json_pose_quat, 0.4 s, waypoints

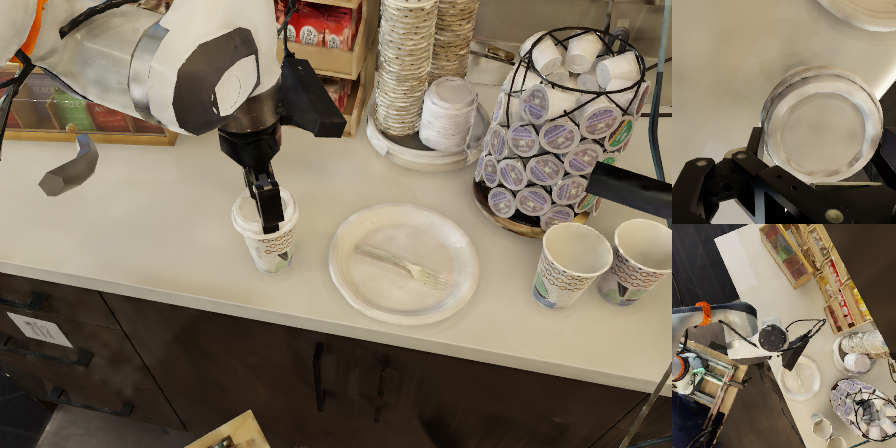R 414 284 127, -1 0 -100, -17 -98 0, 88. Camera 252 -195 691, 32 55 -77, 86 -51 -1
{"arm": {"position": [0.414, 0.284, 0.127], "rotation": [0.001, -0.996, 0.087, 0.004], "gripper": 0.088}}

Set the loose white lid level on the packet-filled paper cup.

{"arm": {"position": [0.415, 0.283, 0.137], "rotation": [-0.002, -0.996, 0.089, -0.002]}}
